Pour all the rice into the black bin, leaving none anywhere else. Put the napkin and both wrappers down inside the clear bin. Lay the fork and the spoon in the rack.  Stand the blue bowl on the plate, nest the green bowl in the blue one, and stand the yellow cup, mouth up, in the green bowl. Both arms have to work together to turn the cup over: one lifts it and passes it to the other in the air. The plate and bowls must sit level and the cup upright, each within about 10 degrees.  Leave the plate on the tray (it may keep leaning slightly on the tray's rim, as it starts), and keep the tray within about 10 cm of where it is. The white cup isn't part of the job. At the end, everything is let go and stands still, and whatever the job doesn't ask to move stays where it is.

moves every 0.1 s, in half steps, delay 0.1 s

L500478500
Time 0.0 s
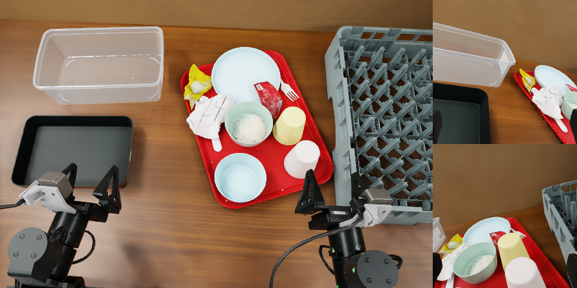C566 R555655300496499600596526505095 L441660306518514597594469487096

L500456500
L502414502
L502368502
L513346511506500500500
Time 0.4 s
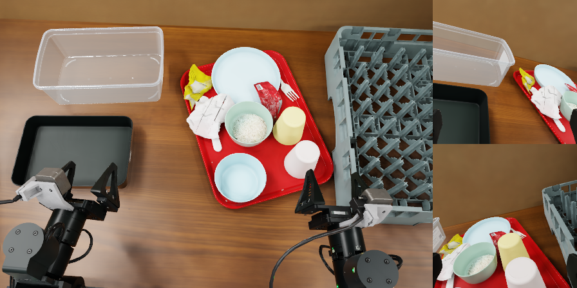C566 R555655300496499600596526505095 L442652306519517597594469487096

L519346521506498500500
L530378536496500496500
L533408546488498493500
L537446552475500488495
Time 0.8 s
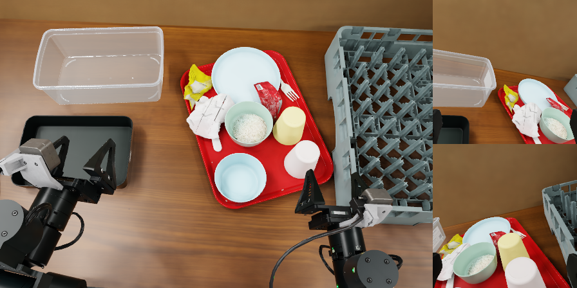C566 R555655300496499600596526505095 L448633311523520595594469484096

L539466552469504484495
L545484553467506480494
L556492557467510478500
L570510560464514476495
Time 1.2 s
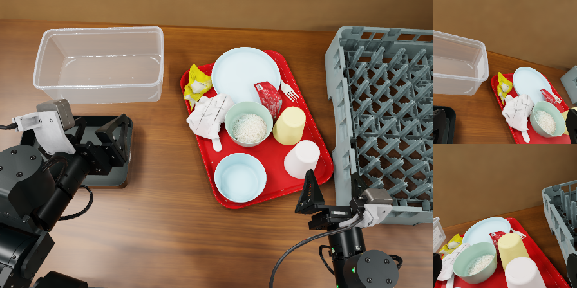C566 R555655300496499600596526505095 L454634320526539588591461490088

L580522563464518474500
L586534567462520474494
L591540568462520474500
L595534570464518472494
